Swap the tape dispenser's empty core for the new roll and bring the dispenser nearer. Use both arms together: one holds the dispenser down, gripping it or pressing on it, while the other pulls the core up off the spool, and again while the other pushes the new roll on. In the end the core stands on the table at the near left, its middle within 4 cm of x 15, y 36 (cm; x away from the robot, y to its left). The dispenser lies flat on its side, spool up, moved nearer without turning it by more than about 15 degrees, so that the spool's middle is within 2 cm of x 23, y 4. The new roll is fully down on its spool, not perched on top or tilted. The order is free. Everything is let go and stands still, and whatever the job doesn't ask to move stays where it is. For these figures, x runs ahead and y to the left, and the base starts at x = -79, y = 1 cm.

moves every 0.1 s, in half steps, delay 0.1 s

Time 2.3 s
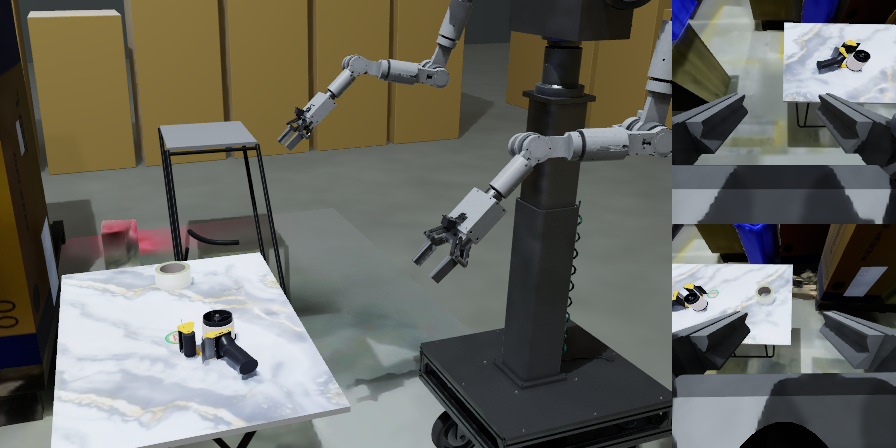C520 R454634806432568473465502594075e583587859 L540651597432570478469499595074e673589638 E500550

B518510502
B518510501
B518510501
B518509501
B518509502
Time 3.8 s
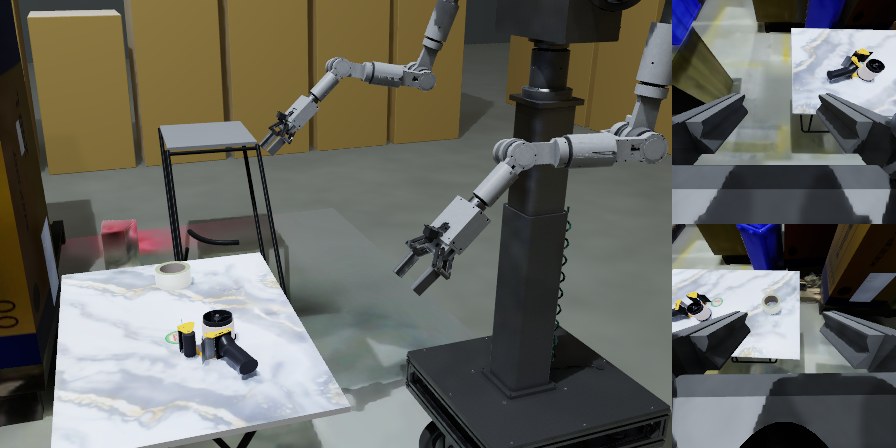C520 R441634790432568472464502593075e570587845 L529651583433570478468499595074e661589624 E500550

B518510502
B518510502
B518510501
B517509501
B517509501
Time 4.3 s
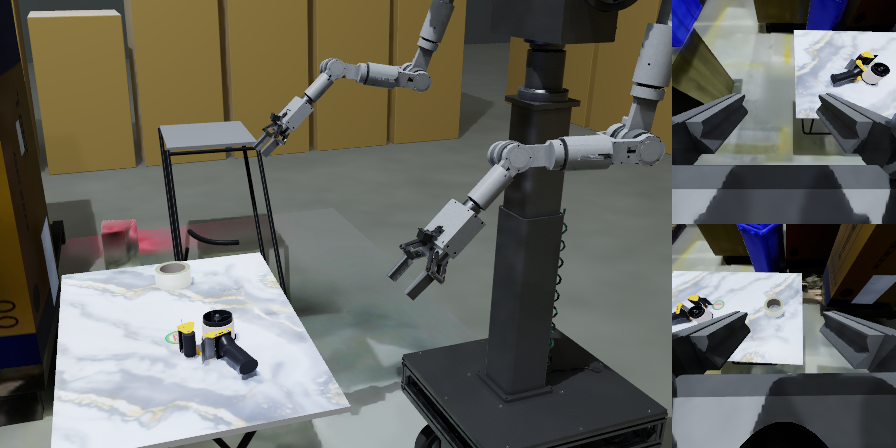C520 R437634785432568472464502593075e565587840 L525651578433570478467499595074e657589620 E500550

B517509502
B518509502
B518510502
B518510501
B518510501
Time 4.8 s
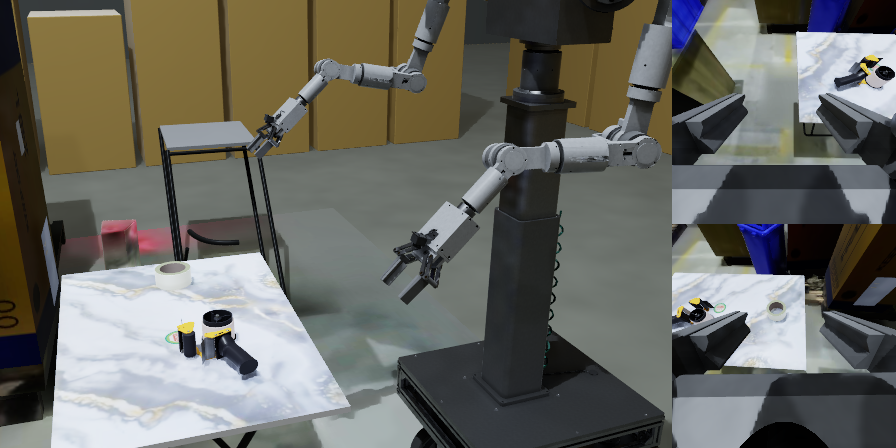C520 R433634780432568472464502593075e561587835 L522651573433570477467499594074e654589616 E500550

B518509501
B518509501
B518509502
B517509502
B517509502
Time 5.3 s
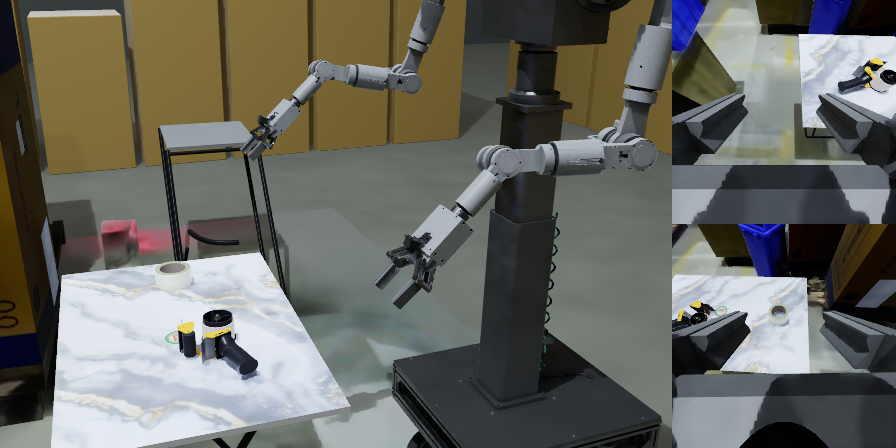C520 R429634775432568472463502593075e556587830 L518651568433570477467499594074e650589611 E500550

B517509501
B518510501
B518510501
B518510501
B518510502
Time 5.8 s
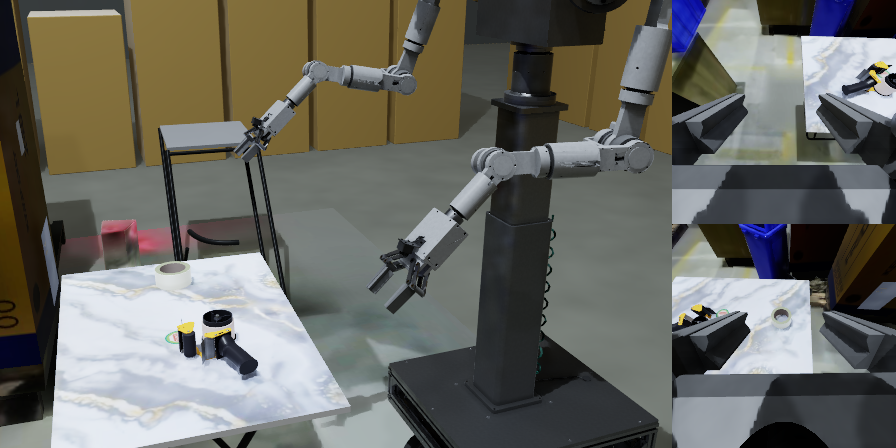C520 R424634770432568472463502593075e552587826 L514651563433570477467499594074e646589607 E500550

B518509502
B518509502
B518509501
B518509501
B518509501
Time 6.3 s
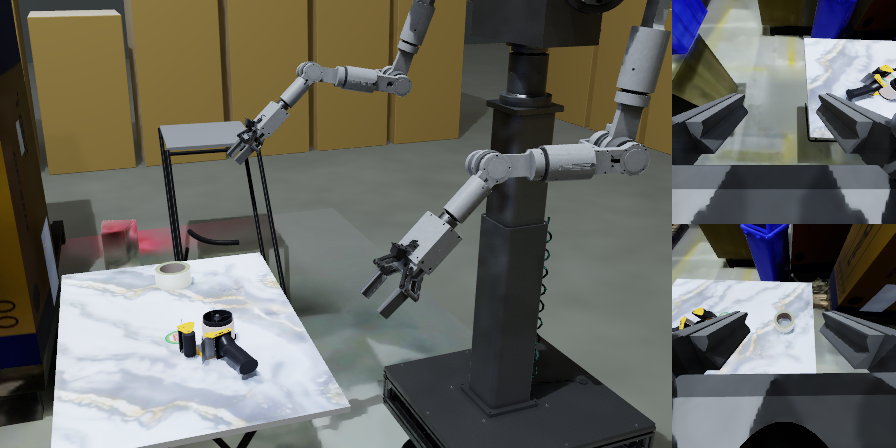C520 R420634765432568471463502593075e548587821 L511651558433570477466499594074e642589602 E500550

B517509501
B517510501
B517510502
B518510502
B518509502
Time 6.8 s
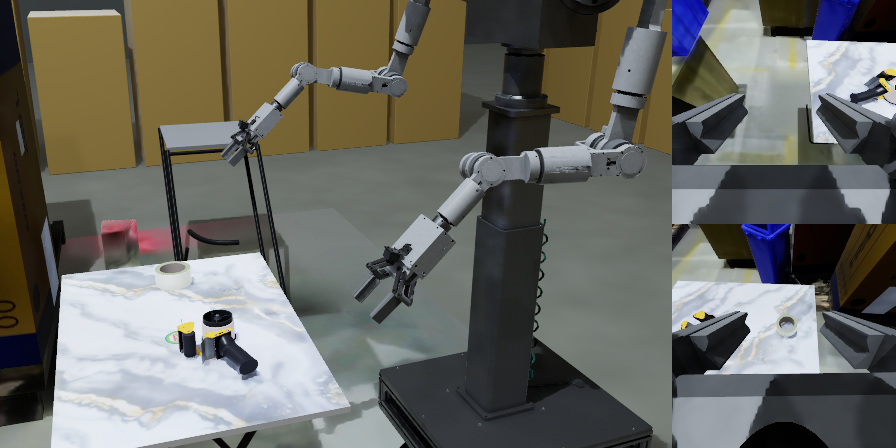C520 R416634759432568471463502593075e543587816 L507651554433570477466499594074e639589598 E500550

B518509501
B518509501
B518509501
B518510502
B518510502
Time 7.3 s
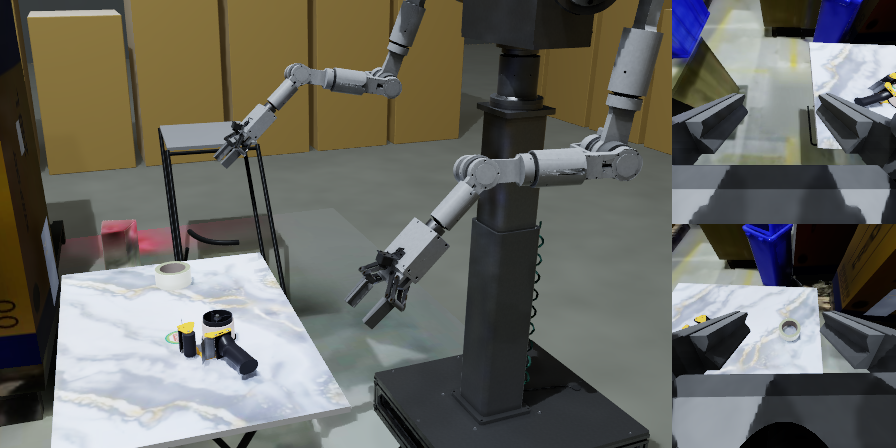C520 R412634754432568471462502593075e539587811 L504651549433570476466499594074e635589593 E500550

B518510502
B518509501
B517509501
B517509501
B517509501
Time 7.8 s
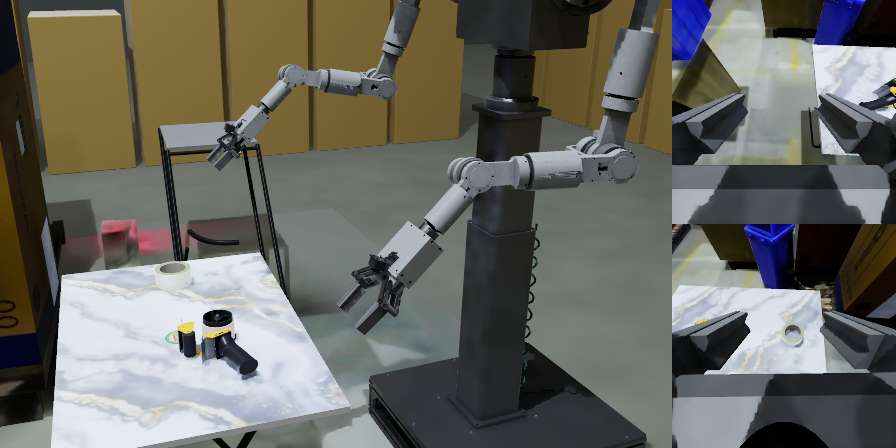C520 R408634749433568471462502592075e534587806 L500651544433570476465499594074e631589588 E500550

B518509502
B518509502
B518510502
B518510501
B518510501
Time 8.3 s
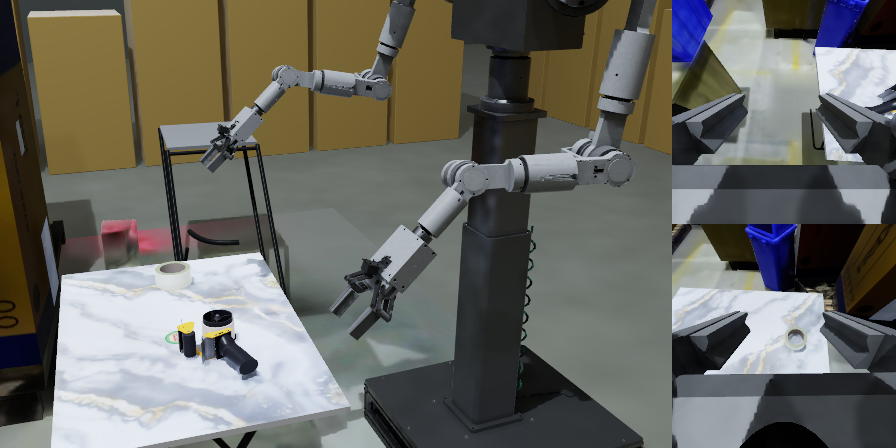C520 R403634744433568471462502592075e530587802 L497651539433570476465499594074e627589584 E500550

B518509501
B518509501
B518509501
B517509502
B517510502
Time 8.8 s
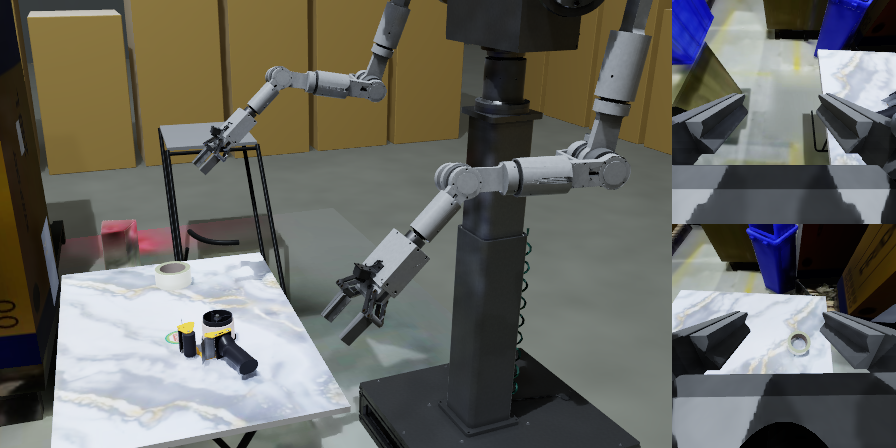C520 R399634739433568470462502592075e526587797 L493651534433570476465499594074e624589579 E500550

B517510502
B518510502
B518509501
B518509501
B518509501
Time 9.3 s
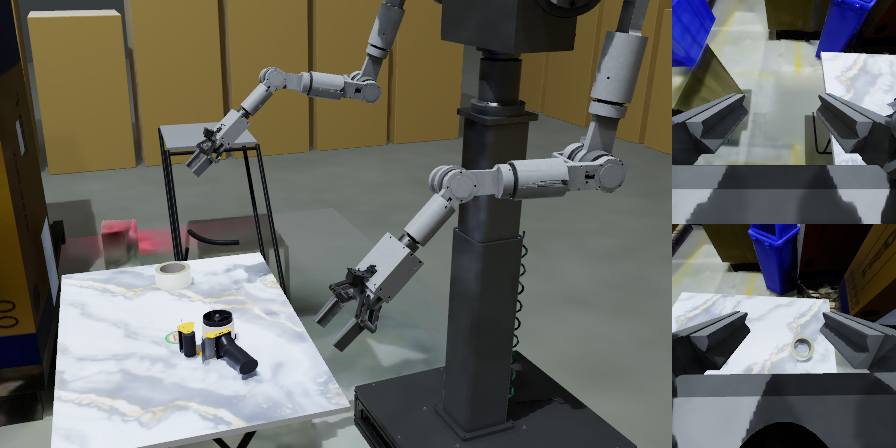C520 R395634733433568470461502592075e522587792 L490651529433570476465499594074e620589575 E500550

B518509501
B518509502
B518509502
B518510502
B518510501
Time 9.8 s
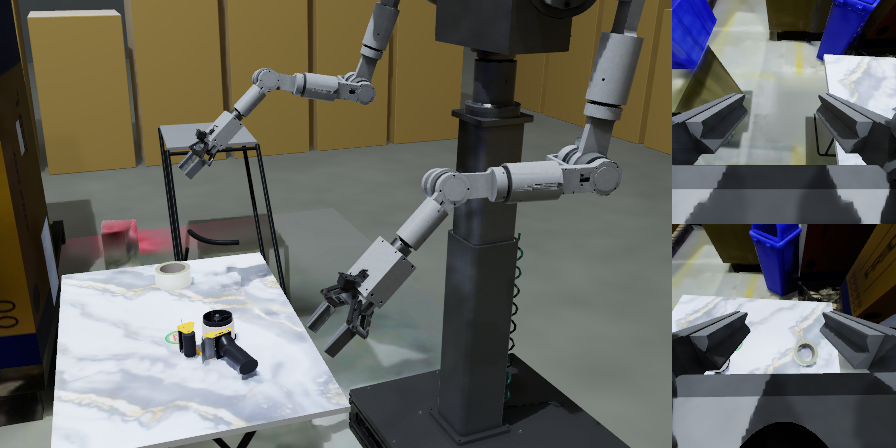C520 R391634728433568470461502592075e517587787 L486651524433570475464499593074e616589570 E500550

B517510501
B517509501
B517509502
B518509502
B518509501
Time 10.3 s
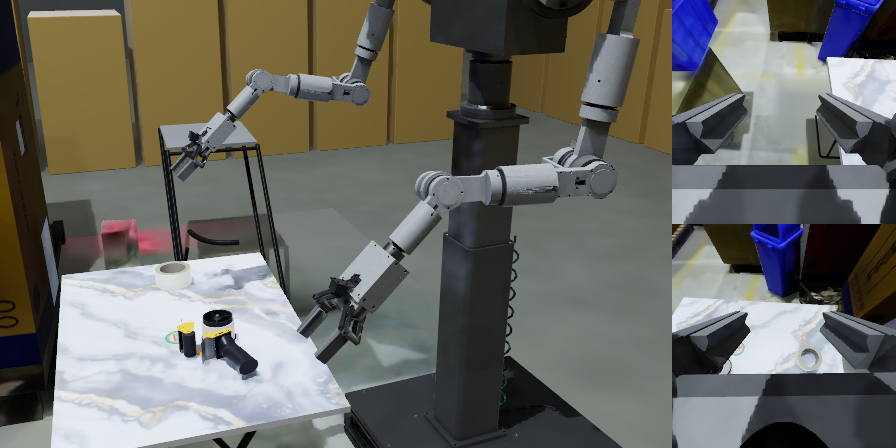C520 R387634723433568470461502592075e513587782 L483651519433570475464499593074e613589566 E500550

B518509501
B518509501
B518510502
B518510502
B518510501
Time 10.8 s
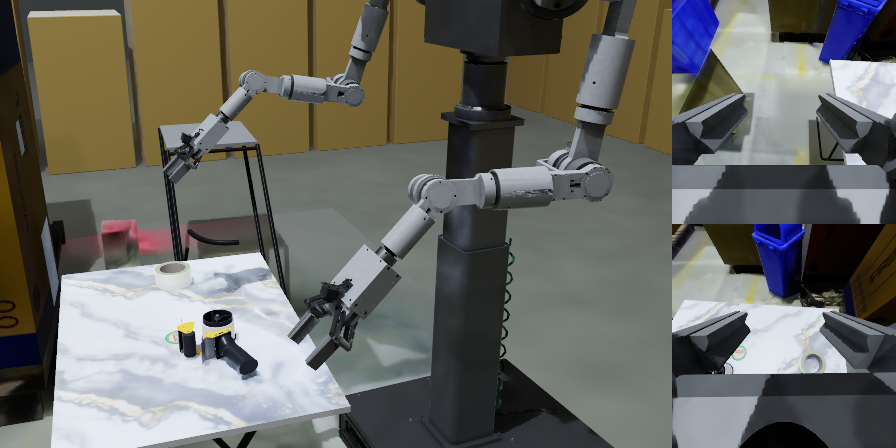C520 R383634718433568470460502592075e509587777 L479651514434570475464499593074e609589561 E500550

B518509501
B518509501
B518509502
B517509502
B517510502
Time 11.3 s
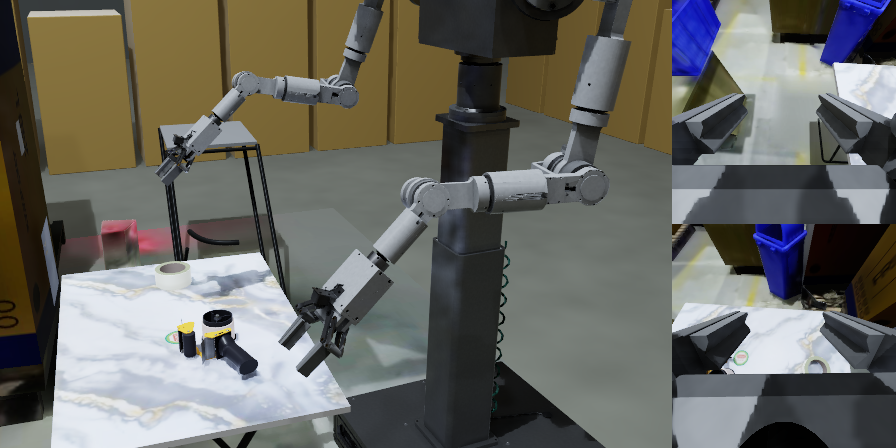C520 R379634712433568469460502592075e504587772 L475651509434570475463499593074e605589557 E500550

B517510502
B518509501
B518509501
B518509501
B518509501
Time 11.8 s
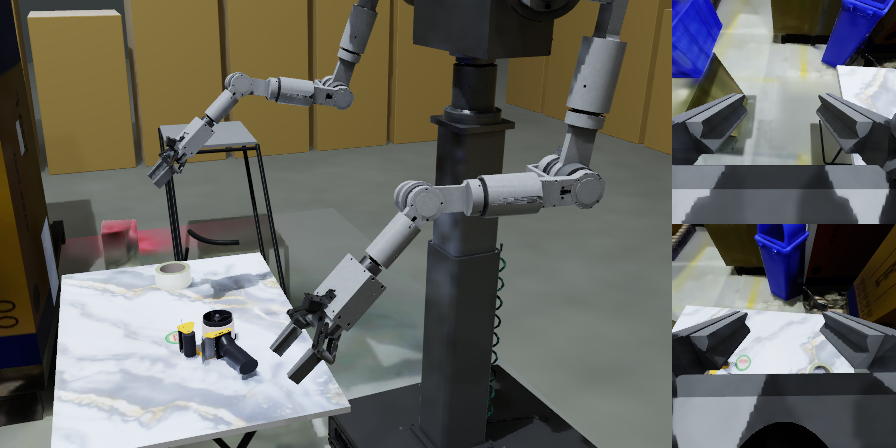C520 R375634707433568469460502592075e500587767 L472651504434570475463499593074e602589552 E500550

B518510502
B518510502
B518510502
B518509502
B518509501
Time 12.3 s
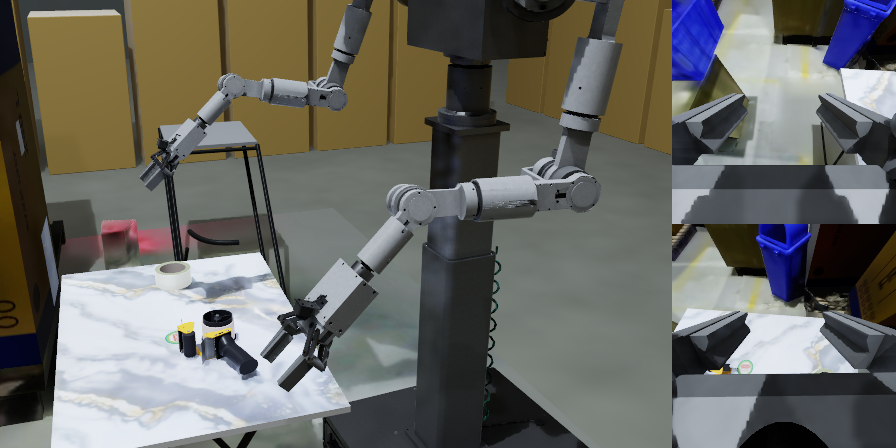C520 R371634701433568469460502591075e496587762 L469651499434570474463499593074e598589547 E500550

B518509501
B517509501
B517509501
B517509502
B518509502
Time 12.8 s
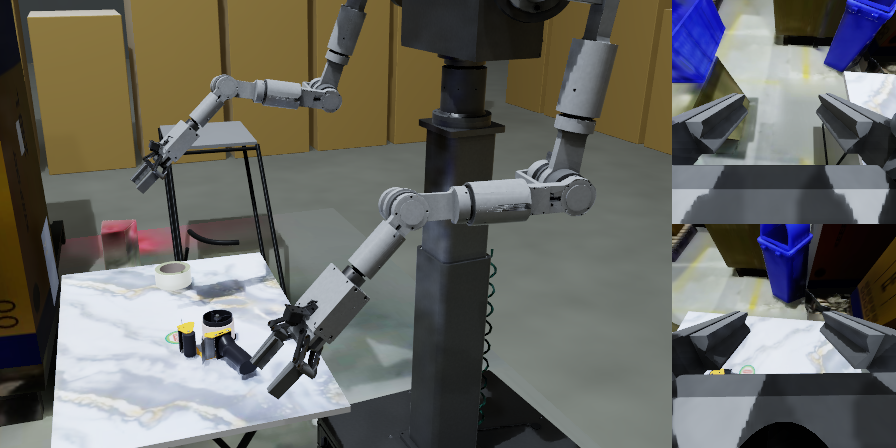C520 R367634697433568469459502591075e492587758 L465651494434570474463499593074e595589543 E500550

B518510502
B518510501
B518510501
B518509501
B518509501
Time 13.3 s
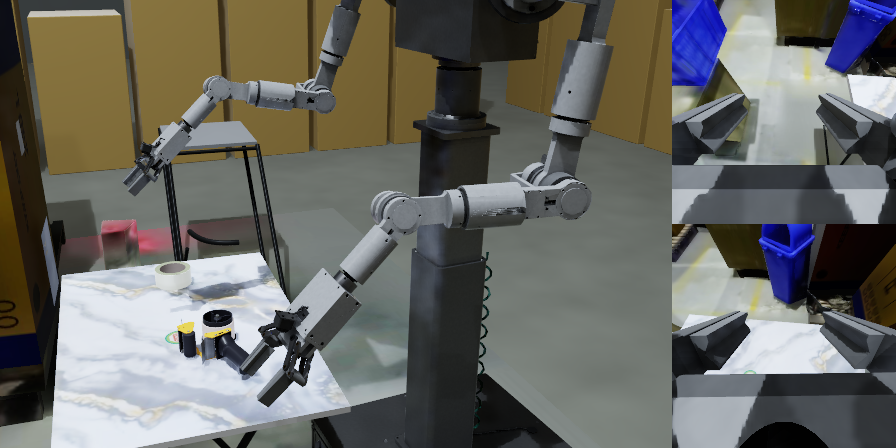C520 R363634691434568469459502591075e488587753 L462651489434570474462499593074e591589538 E500550

B518509502
B518509502
B518509502
B518509501
B517510501
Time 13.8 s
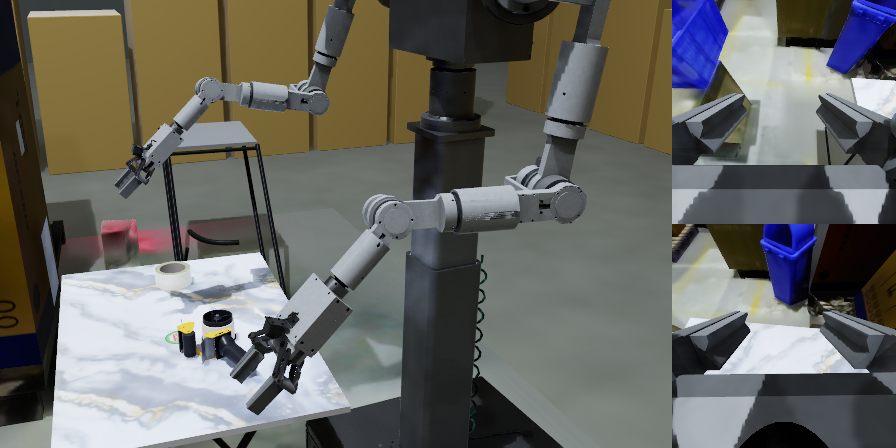C520 R359634686434568468459502591075e484587748 L458651484434570474462499593074e588589534 E500550

B513507501
B509505501
B505503501
hold
hold
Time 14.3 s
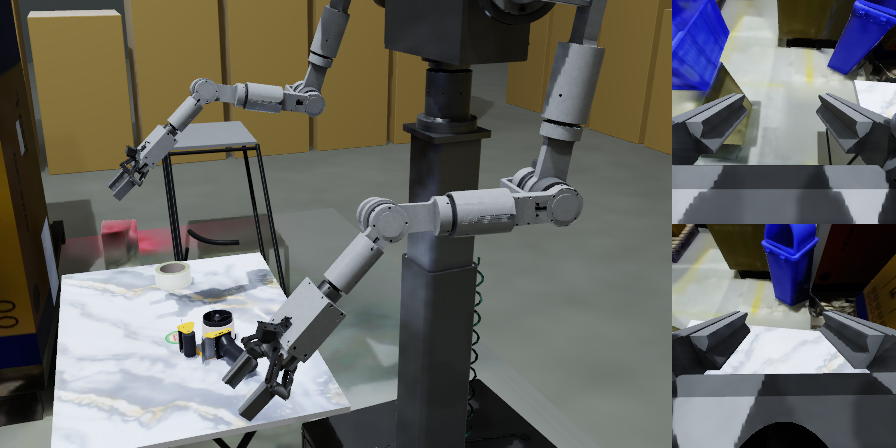C520 R356634683434568468459502591075e481587745 L457651481434570474462499592074e585589531 E500550

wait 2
L491506516502504501500e495500502
L467520562504512502500e486500507
L439536622508520501500e471502512
L420548677510530502500e458500517
L414554722512538503500e449500524
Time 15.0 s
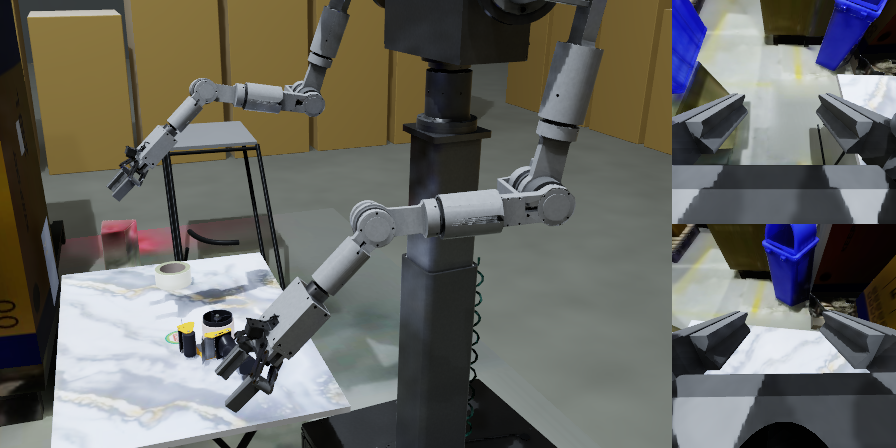C520 R356634682434568468458502591075e481587745 L446659505431571487476494597074e580589534 E500550

L420554757514544504500e439498530
L437552780511548505500e435494535
L459548783509548504500e431490540
L482542771507548505500e429486544
L498538747504546506500e428482545
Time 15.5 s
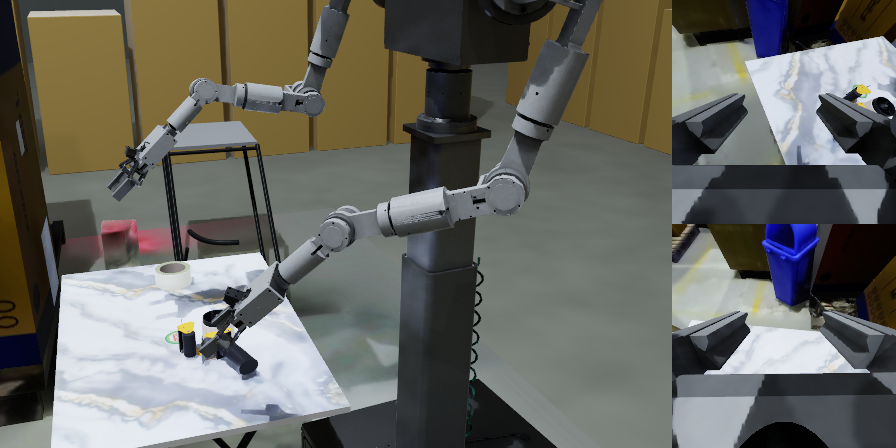C520 R356634682434568468458502591075e481587745 L433673579431568526520484597074e563586543 E500550

L512534712499544506500e429478548
L517528673494540508500e436476547
L516522635492534509500e444474545
L510514598489530511500e451474542
L504508567491526511500e460476537
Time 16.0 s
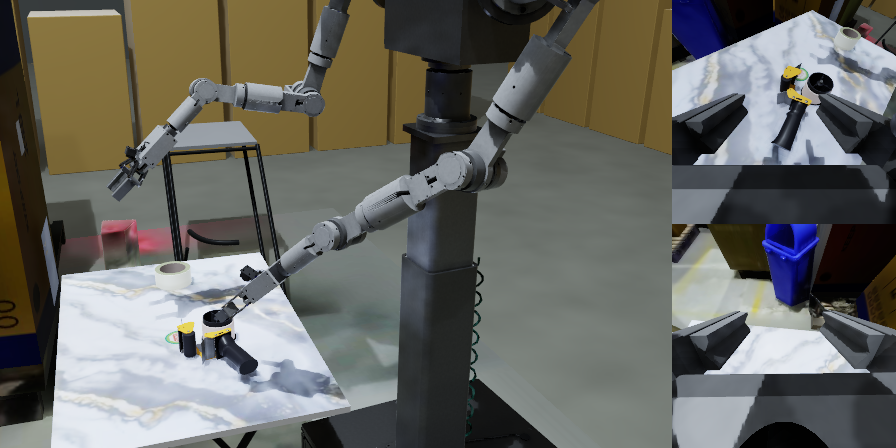C520 R356634682434568468458502591075e481587745 L437681622439566545554492584074e548581555 E500550

L498502545492520509500e467480532
L493498525492512508500e478484525
L494498515496508505500e487490516
L498500506e493496506
hold
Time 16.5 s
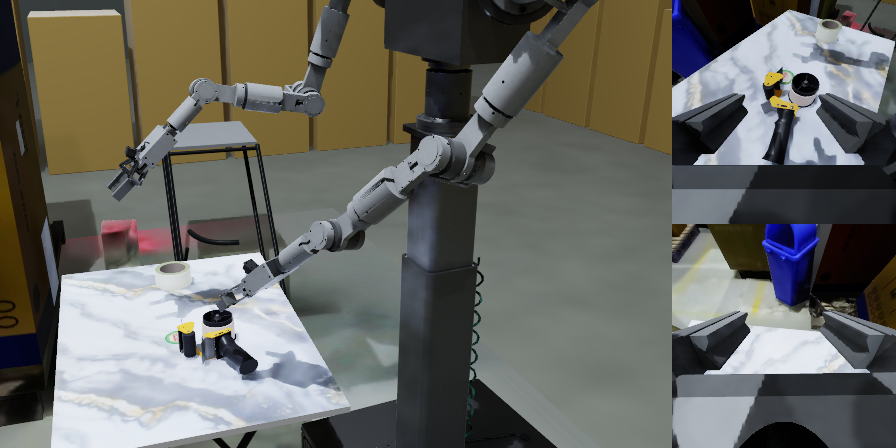C520 R356634682434568468458502591075e481587745 L436682630441565549563499578074e541577561 E500550

hold
hold
hold
L500512500499504502500
L500524500499508502500
L498514506502506501500
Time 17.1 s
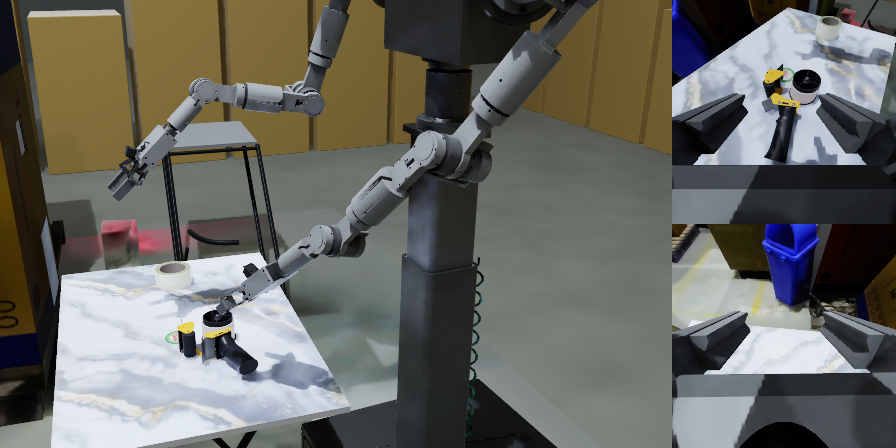C520 R357634682434568468458502591075e481589744 L436684630442564550565499576074e540577563 E500550

L499522502500508500500
L499524502500510500500
L500530500499510502500
R500494500 L498532499499510502500
R500492500 L498530499499510502500
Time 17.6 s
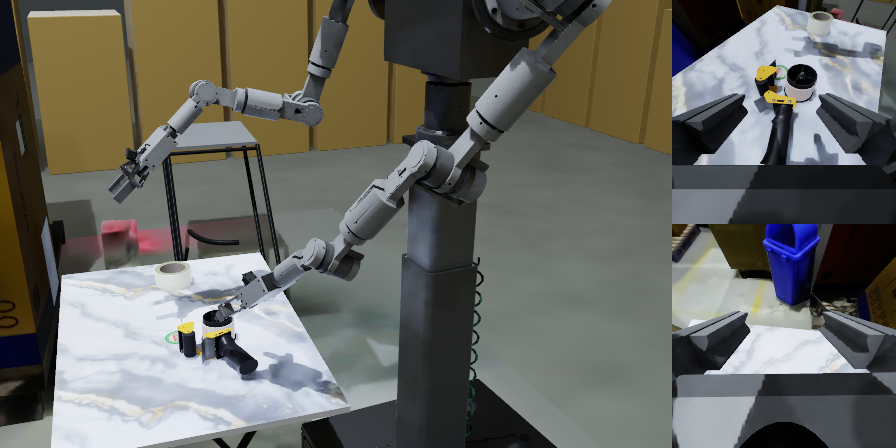C520 R357636681434568468458502591075e479596744 L437690631446564555571499570074e537582563 E500550

R500490500 L498524499497508501500
R500486500 L500520500498506499500
R500484500 L500520500500506500500
R502486501 L498522499500506500500e489526480
R502488501 L498520499500506500500e489524480
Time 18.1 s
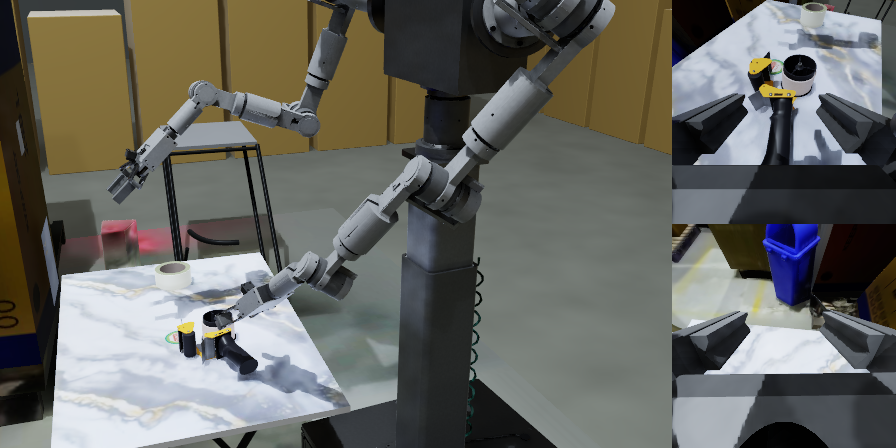C520 R357636681434568468458502591075e477603743 L436696631450564558575499566074e534588561 E500550

R500490500 L499518497500506500500
R500488500 L500516500
R502488501 L498514499499504502500
R500488500 L500512500
R500490500 L500512500500504500500
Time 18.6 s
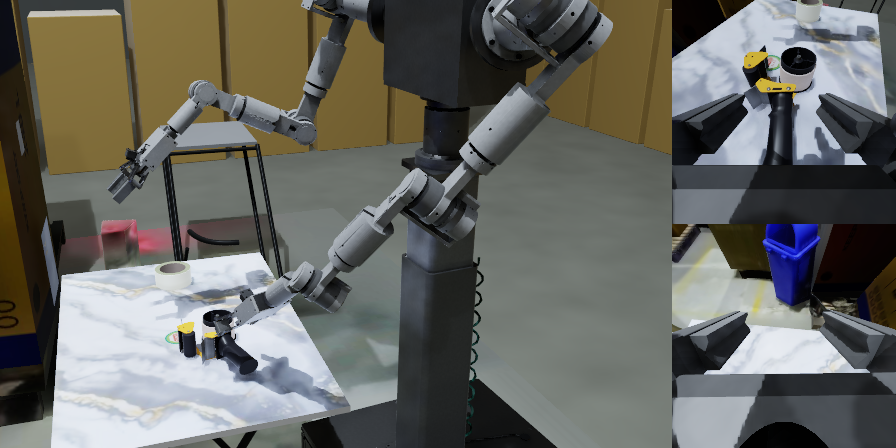C520 R357636681434568468458502591075e475607742 L436700628451564559577501563074e533593559 E500550

R500490500 L502508505e494508499
R500494500 L500510500500504500500e493510491
R500492500 L499508497
R500496500 L499508497
R500494500 L499506502
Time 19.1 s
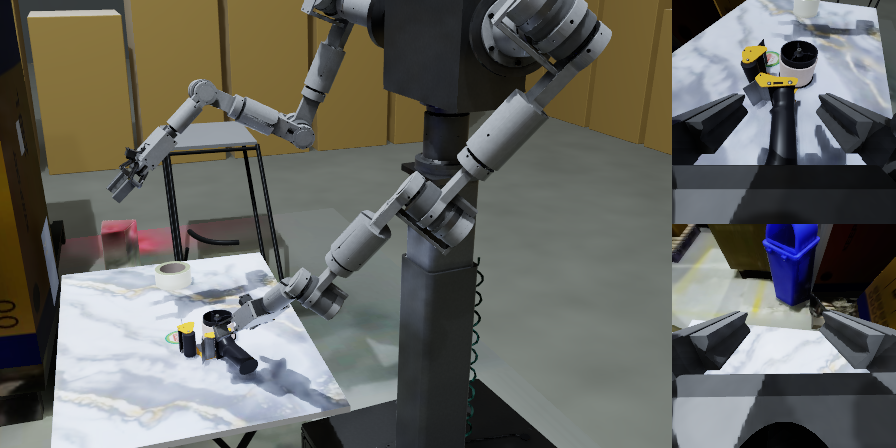C520 R357635681434568468458502591075e474610742 L436702629453564561579500561074e532595560 E500550

R500496500 L500506500500502500500e491506481
L500506500e492504488
R500496500 L499508497
L500508500500502500500
L500506500e492506492
